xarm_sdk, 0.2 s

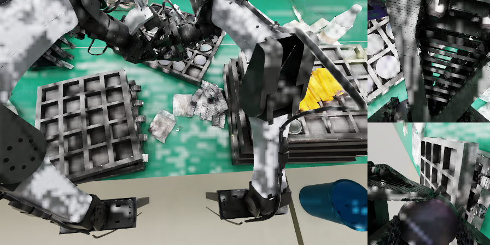R 437 46 183, -15 93 -35, 9 -34 -94, 48. L 436 57 186, 27 -62 -74, -92 -40 0, 49. Camera 51 -2 547, 38 -6 -92, -7 -100 3
right.set_servo_cartesian([436.8, 45.8, 182.8, -110.2, -1.8, 9.6])
right.set_gripper_position(437)
left.set_servo_cartesian([436.0, 56.9, 186.1, -179.8, -42.3, -66.5])
left.set_gripper_position(439)

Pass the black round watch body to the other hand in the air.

right.set_servo_cartesian([437.3, 45.1, 183.2, -110.3, -1.7, 9.6])
right.set_gripper_position(797)
left.set_servo_cartesian([436.6, 57.2, 188.3, -179.3, -42.5, -66.9])
left.set_gripper_position(419)
